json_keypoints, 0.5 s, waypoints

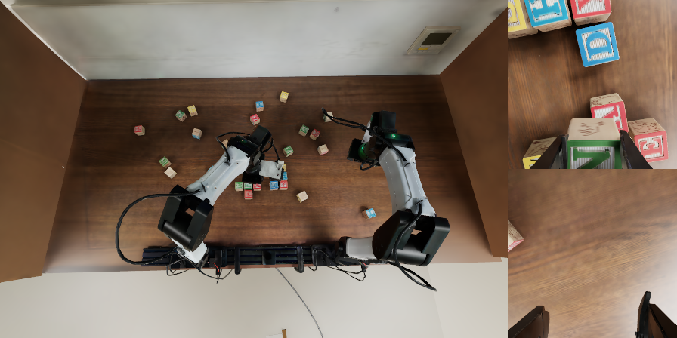R 331 -318 130, 23 -8 -97, -30 -95 1, 55. L 271 32 88, -6 -23 -97, -99 13 3, 29. Camera 38 53 933, 30 0 -95, -1 -100 0
{"right": {"points": [304.2, -308.3, 246.4, 342.6, -282.0, 129.6, 319.9, -353.2, 130.1]}, "left": {"points": [278.8, 60.2, 204.4, 247.1, 35.5, 88.7, 295.7, 29.2, 87.1]}}

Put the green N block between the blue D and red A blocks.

{"right": {"points": [304.4, -308.2, 246.3, 342.7, -281.8, 129.5, 320.1, -353.4, 130.0]}, "left": {"points": [256.9, 34.4, 207.3, 246.5, 5.4, 90.9, 266.5, 5.8, 90.8]}}
